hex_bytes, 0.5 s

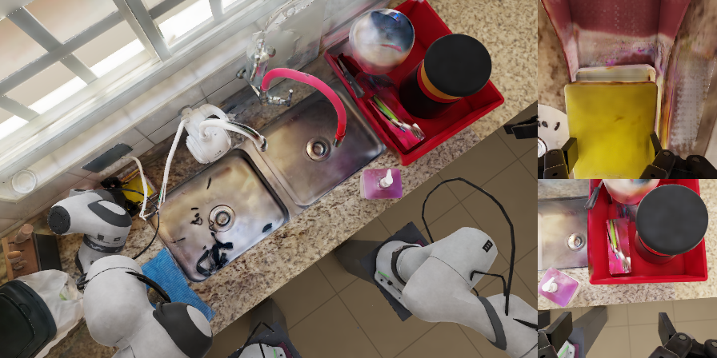R 563 752 254, -13 97 22, 86 0 51, 88. L -451 1160 135, 11 95 29, -57 -18 80, 70. Camera 1214, 0 99 16, 100 0 0

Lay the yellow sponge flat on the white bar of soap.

80080080080080080000A7FE7FE80A8027F880E96F
